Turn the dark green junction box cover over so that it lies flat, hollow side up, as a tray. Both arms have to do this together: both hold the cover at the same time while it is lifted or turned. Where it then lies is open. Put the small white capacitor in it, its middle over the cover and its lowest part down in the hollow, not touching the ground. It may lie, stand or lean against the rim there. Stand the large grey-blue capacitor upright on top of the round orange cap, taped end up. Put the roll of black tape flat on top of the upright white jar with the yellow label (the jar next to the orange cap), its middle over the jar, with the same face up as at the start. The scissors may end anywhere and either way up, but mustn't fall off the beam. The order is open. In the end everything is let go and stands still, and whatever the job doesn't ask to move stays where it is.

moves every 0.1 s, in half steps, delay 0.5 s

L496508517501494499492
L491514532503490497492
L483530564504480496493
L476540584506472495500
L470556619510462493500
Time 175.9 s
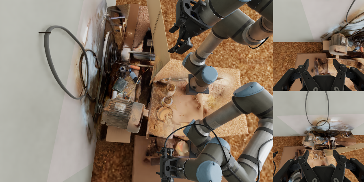C575 R534644339453588503508501600087 L526715217451587500505503600087

L466562636512456492500
L461570651513452491500
L460570652513450491500
L460568652513450491500
L461566654513452491500
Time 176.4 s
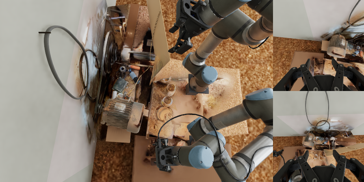C575 R534644339453588503508501600087 L522722232455589495488499599079

L461568654513452491500
L459568655513452491500
L458568654513450491500
L458568654512450489500
L460572652512450489500
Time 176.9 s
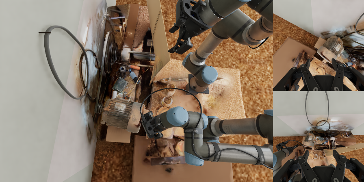C575 R534644339453588503508501600087 L514738266465593489451492587079

L460572652513452491500
L460576649513452491500
L457580649513450491500
L456582642510456491500
L456582637509462492500
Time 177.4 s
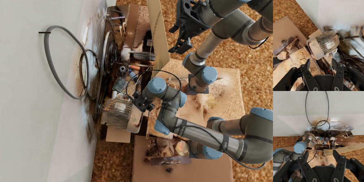C575 R534644339453588503508501600087 L505752298476596487424489564079

L456584631507468493500
L456586631509466495500
L455590627509468495500
L454590625509468495500
L453594624507468493500
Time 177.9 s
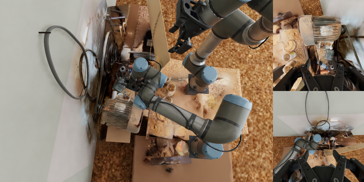C575 R534644339453588503508501600087 L496770331487599490405491530079

L453594624509468492500
L454596622509468492500
L456596621509468492500
L464600603506474495500
L469604585504480496500
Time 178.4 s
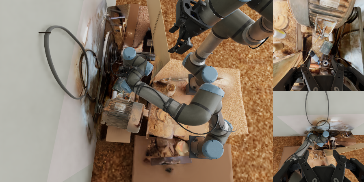C575 R534644339453588503508501600087 L485789361494600494400494504079

L483606556501492499500
L488604540
L497582521
L496558517
L500528508
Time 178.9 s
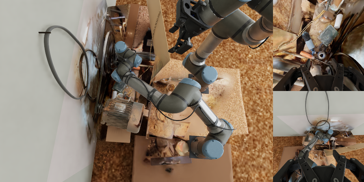C575 R534644339453588503508501600087 L475813388500600500402500479079

L498514504
hold
hold
L493520498
L486538499
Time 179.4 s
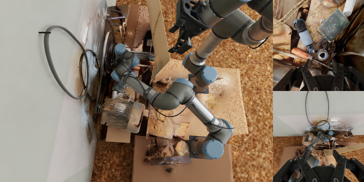C575 R534644339453588503508501600087 L473830394500600500402500478079

L483556499
L485562498
L492556497
L496546498
L499526499
L499516499
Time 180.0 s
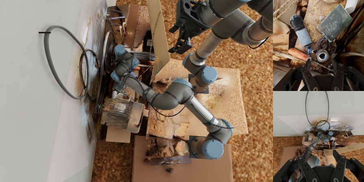C575 R534644339453588503508501600087 L472834394500600500402500478079

L499506499500500500460
L499504499500500500460
L499502499500500500460
L499500499500498500460
L499500499500498500460
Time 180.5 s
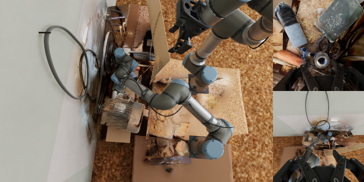C575 R534644339453588503508501600087 L471844394500600500402500478079

L500500500500500500460
L500500500500500500460
hold
L503474494
L505450488
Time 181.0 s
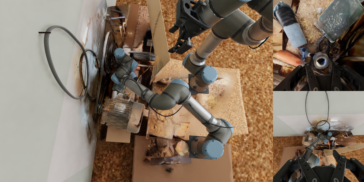C575 R534644339453588503508501600087 L471844394500600500402500478060

L513410475
L519388467
L545380443500518500490
L568388426500534500490
L590400408501546501490
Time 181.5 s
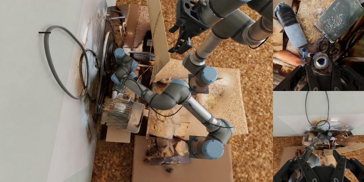C575 R534644339453588503508501600087 L471843393500600500403500477060

L596408403501546501490
L606424399501546501490
L613434401500546500490
L623454403500544500490
L627466402500544500490
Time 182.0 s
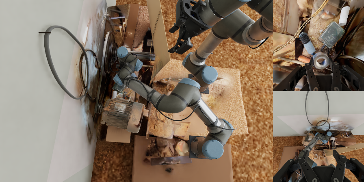C575 R534644339453588503508501600087 L483818380500600499400500494060

L631484403500542500490
L634492406501540501490
L634500409501538501490
L636500409501540501490
L635500411500540500490
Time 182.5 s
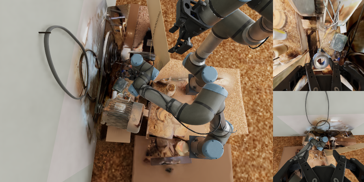C575 R534644339453588503508501600087 L506805359500600499404500526060

L638500411500540500490
L623510421500536500490
L607518430500532500490
L583536449500520500490
L570548458500508500490
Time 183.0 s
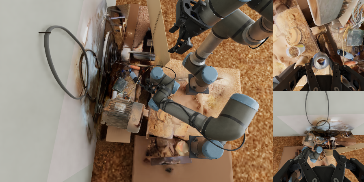C575 R534644339453588503508501600087 L540805335500600500419500558060

L549550474
L535542482
L517522492
L510510496
hold
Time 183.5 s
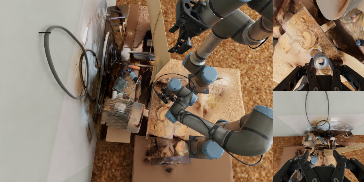C575 R534644339453588503508501600087 L561809321500600500432500573060

hold
hold
hold
L500502500
L499504499
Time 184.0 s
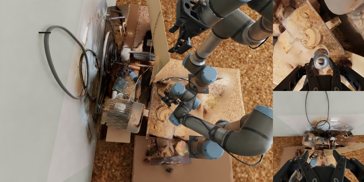C575 R534644339453588503508501600087 L567816318500600500432500573060

L499506499
L497506497
L496506498
L496506498
L499508499
L499508499
L497506497
L497506497
L497506497
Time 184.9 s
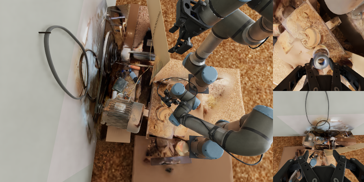C575 R534644339453588503508501600087 L567816318500600500432500573060

L499508499
L496506498
L497506497
L497506497
L497508497
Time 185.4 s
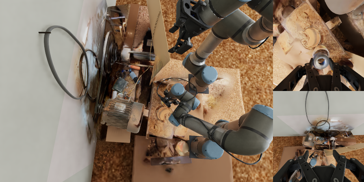C575 R534644339453588503508501600087 L567817317500600500432500573060

L497508497
L497506497
L499506499
L499506499
L500508500
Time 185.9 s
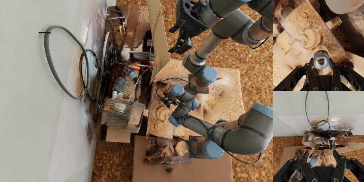C575 R534644339453588503508501600087 L566818317500600500432500573060

L500506500
L500508500
L500506500
L500508500
L500500500
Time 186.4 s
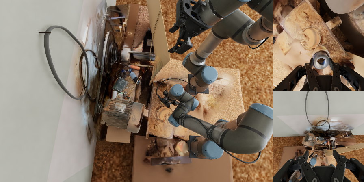C575 R534644339453588503508501600087 L566820317500600500432500573060

hold
hold
hold
L499498501501500501517
L499496501501500501517
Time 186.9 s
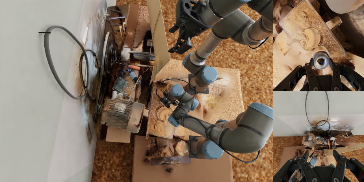C575 R534644339453588503508501600087 L566821317500600500432500573060

L499498501500500500517
L500500500500500500514
hold
hold
hold
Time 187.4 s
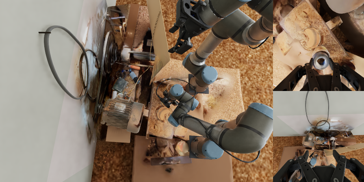C575 R534644339453588503508501600087 L566820317500600500432500573062

hold
L496476501
L490450504
L471426518500494500480
L459424529500486500480
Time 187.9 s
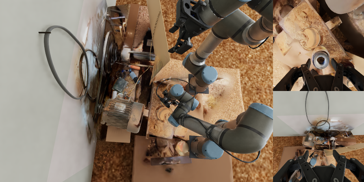C575 R534644339453588503508501600087 L566820317500600500432500573077

L431448554500458497480
L414472569500436494495
L395494584499420493500
L394496585499422493500
L391500588499420493500
L394500588499420493500
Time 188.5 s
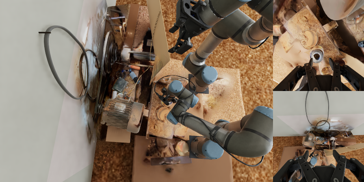C575 R534644339453588503508501600087 L559807322500600500425500567057

L394500588499420493500
L392500586499422493500
L395504584500420494500
L398506581499420493500
L404518573499438496500
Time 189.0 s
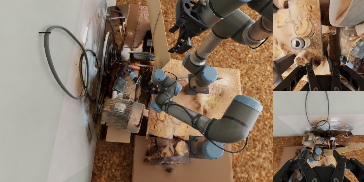C575 R534644339453588503508501600087 L535805342506600501401505509057

L407528565499456496500
L419556551499480499500
L426574543499492499500
L453590526
L472590517
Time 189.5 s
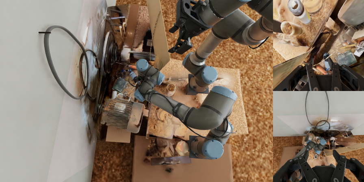C575 R534644339453588503508501600087 L514806359508600505411510455057

L494576505
L501562504
L504532502
L503518500
L500504500
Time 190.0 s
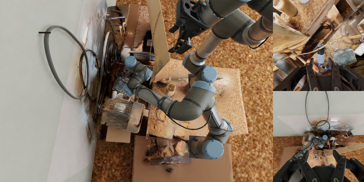C575 R534644339453588503508501600087 L498821370509599505418510443057

L500504500
hold
hold
hold
L500520500
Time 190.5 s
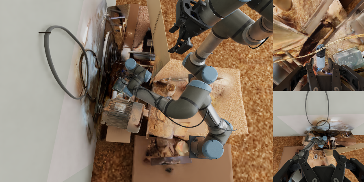C575 R534644339453588503508501600087 L498829370509599505418510443057

L501540499501502501500
L504560499
L507566499
L506558500
L506548500
L504526502
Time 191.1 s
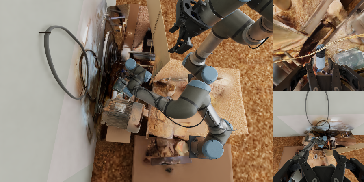C575 R534644339453588503508501600087 L498831370509599505418510443057

L503514500
L503502500499502499460
L501502499499502499460
L501500499500502500460
L500502500500500500460
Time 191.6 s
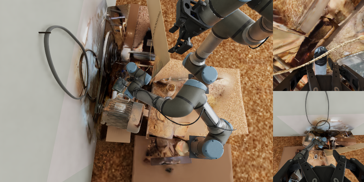C575 R534644339453588503508501600087 L499844370508600506418510444057

L501502499500500500460
L501500499500500497460
hold
hold
hold
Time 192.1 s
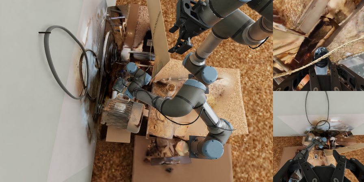C575 R534644339453588503508501600087 L499844370508599505417510445045

L492480510
L488460519
L477430534
L475414541
L474396543
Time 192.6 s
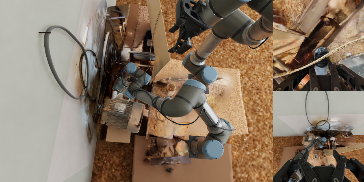C575 R534644339453588503508501600087 L499844370509599506417511445045

L480394537500500503490
L504382507496504504490
L521370481493506504490
L550388430490502504490
L566418400490494504490
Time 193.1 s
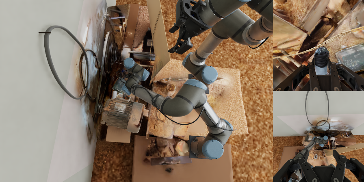C575 R534644339453588503508501600087 L495830377510599505417511445045

L580444374490490504490
L577446374493490504490
L582452373493492504490
L584456375493492504490
L584466387491466490490
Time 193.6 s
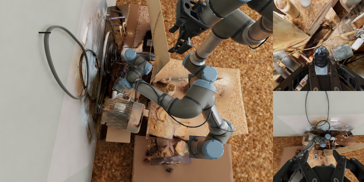C575 R534644339453588503508501600087 L500809372508600500416507445045

L580472395490440477490
L584478402491412463490
L590480403491402460490
L593486406490394456490
L594488407490394456490
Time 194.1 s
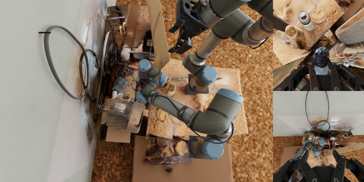C575 R534644339453588503508501600087 L521798340508599493423501437045

L588496412491396454490
L584502417492396456490
L567516431508410449490
L557524441528424448490
L541536455554438446490
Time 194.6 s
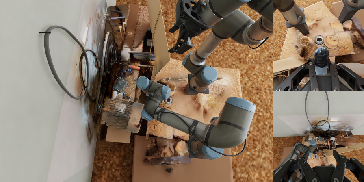C575 R534644339453588503508501600087 L540795320539592502483509402045

L532544461564442445490
L523552469569446448490
L517554471566448448490
L511546479557456456490
L507538483552462462490
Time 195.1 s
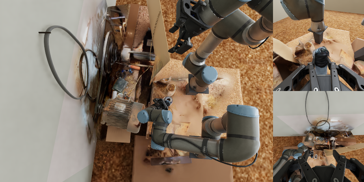C575 R534644339453588503508501600087 L556798304558569543554507416045

L506542489531478478490
L506550489516488488490
L503552494
L502546496
L500528500
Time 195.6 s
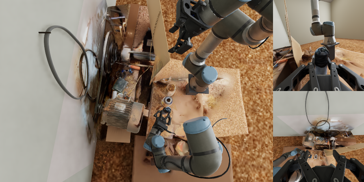C575 R534644339453588503508501600087 L561809297548513587586512451045

L499512499
hold
hold
hold
hold
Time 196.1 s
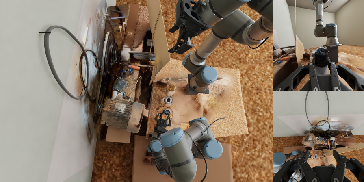C575 R534644339453588503508501600087 L562820296541499591591509459045

L500504500
L500504500
L500506500
L499504499
L500506500
L500506500
L500506500
L500506500
L499506501
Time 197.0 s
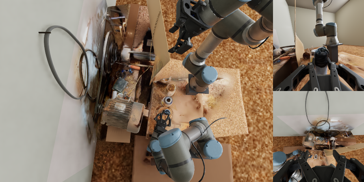C575 R534644339453588503508501600087 L562821296541499591591510459045

L500506500
L500504500
L500504500
L500506500
L500506500
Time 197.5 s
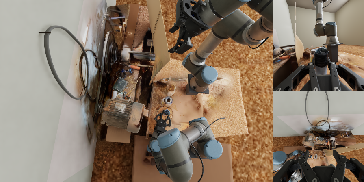C575 R534644339453588503508501600087 L562822296541499591591510459045

L500506500
L500500500
hold
L500498500
hold
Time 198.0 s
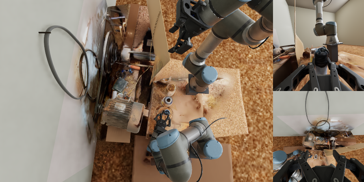C575 R534644339453588503508501600087 L562823296541499591591510459045

L499498499500500500526
L499498499500500500526
L499498499500500500526
L500500500500500500521
L500500500500500500509
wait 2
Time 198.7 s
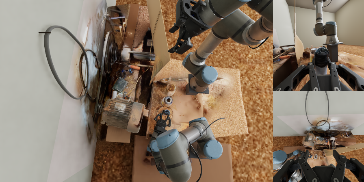C575 R534644339453588503508501600087 L562823295541499591591509459048

L492482483500500500516
L485464465500500500516
L477442456493506507516
L475436460484512512500
L476428479459528529500
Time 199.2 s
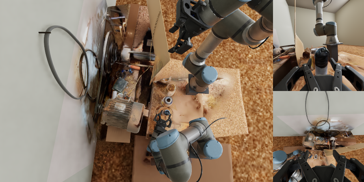C575 R534644339453588503508501600087 L562823295541499591591509459071

L479428492441540542500
L475424509423554558500
L470422511419556560500
L459428529427564563500
L452438543440568562500
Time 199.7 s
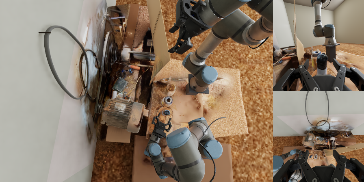C575 R534644339453588503508501600087 L558813288546508589588511454087

L440458571474586558500
L429470588496598552500
L419486608510610544500
L415492617510610544500
L412498620510612544500
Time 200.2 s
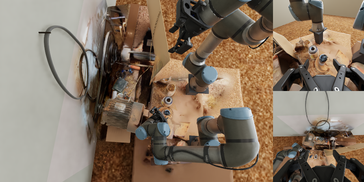C575 R534644339453588503508501600087 L550795292555576535548505413087

L409500620510610544500
L406508614510610544500
L402514610511608542500
L394526606511606525500
L386534606512604508500
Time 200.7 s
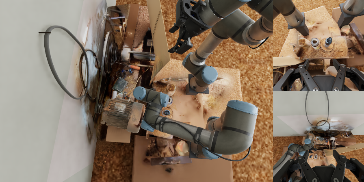C575 R534644339453588503508501600087 L532791316533594499465511407087

L377546600510602496500
L376552593509602495500
L378560586507600496500
L381566580509600498500
L403580563507578496500
